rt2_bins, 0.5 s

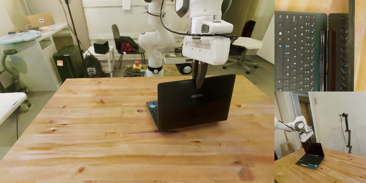R 659 70 205, 23 2 -97, 96 17 23, 7. Camera 1103 -141 489, -82 -1 -57, 1 100 -3

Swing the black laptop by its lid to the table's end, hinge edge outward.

0 128 128 128 129 128 128 255
